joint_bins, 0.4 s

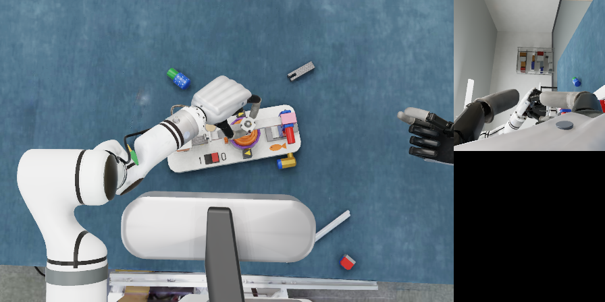R joints 23 -72 72 -53 121 74 -100, 418 -304 217, 62 78 5, 5 2 -100, 21, tips -1 95 123, -16 115 150, -14 79 81, -30 80 71, -46 83 61. L joints -94 -84 29 -89 51 58 -26, 405 0 156, -37 -60 -71, 85 -53 1, 29, tips 0 90 124, 20 118 147, 18 80 82, 34 81 71, 54 79 71. Camera 199 41 1120, 15 0 -99, 1 -100 0

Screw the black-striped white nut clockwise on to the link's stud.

128 128 128 128 128 128 128 66 128 128 128 128 128 128 128 128 128 128 128 128 128 128 128 133 126 134 156 169 126 96 0 128 128 128 128 128 128 128 128 128 128 128 128 128 128 128
